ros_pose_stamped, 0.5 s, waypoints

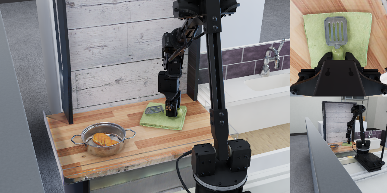R 332 -50 29, 0 -2 -100, 82 -57 1, 22. Camera -539 327 592, 82 -29 -49, -33 -94 0
pose: {position: {x: 0.3321, y: -0.0500, z: 0.0290}, orientation: {x: 0.886, y: 0.464, z: -0.003, w: 0.010}}
gripper: {position: 0.0217}

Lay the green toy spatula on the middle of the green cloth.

pose: {position: {x: 0.3311, y: -0.0502, z: 0.0257}, orientation: {x: 0.889, y: 0.458, z: 0.000, w: 0.007}}
gripper: {position: 0.0000}
